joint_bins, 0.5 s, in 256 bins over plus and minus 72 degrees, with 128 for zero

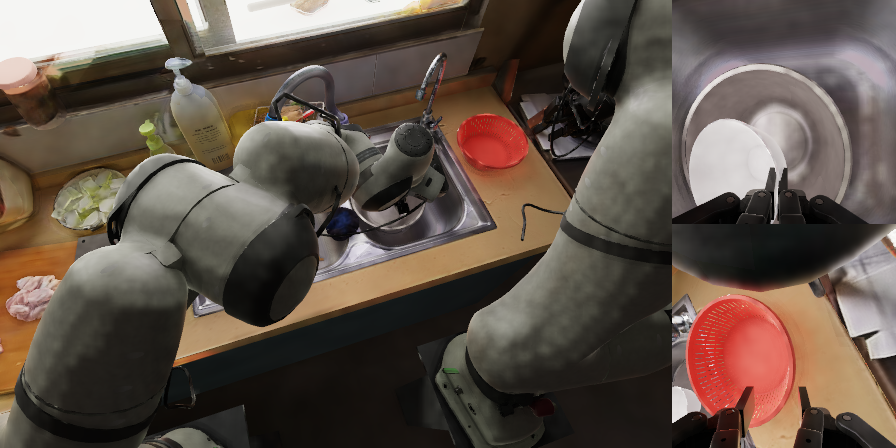R joints -8 25 -43 -117 50 121 -52, 439 -669 297, 29 29 -91, -46 -80 -39, 41. L joints -49 52 -6 -90 24 154 20, 450 -298 150, 21 -14 -97, -97 4 -22, 4. Camera 2 3 978, 45 -14 -88, -29 -96 0

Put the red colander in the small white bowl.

126 130 129 129 130 128 126 115 128 131 128 131 128 128 130 0
